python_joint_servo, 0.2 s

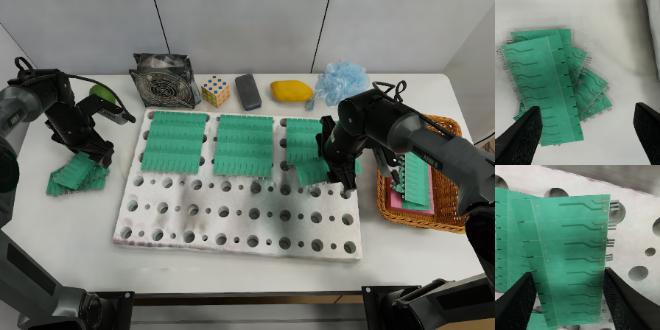R joints 24 95 -60 -1 55 102, 290 -185 104, 7 1 -100, -98 -18 -7, 60. L joints 7 111 -75 6 62 30, 347 358 76, -7 7 -99, -47 -88 -3, 80. Camera -17 2 730, 45 -1 -89, -2 -100 0
right.servo_j([0.411, 1.655, -1.054, -0.013, 0.966, 1.775])
right.gripper.move(0.060)
left.servo_j([0.125, 1.941, -1.308, 0.107, 1.082, 0.518])
left.gripper.move(0.080)

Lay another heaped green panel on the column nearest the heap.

right.servo_j([0.433, 1.685, -0.978, 0.028, 0.811, 2.005])
right.gripper.move(0.055)
left.servo_j([0.220, 1.973, -1.357, 0.138, 1.084, 0.471])
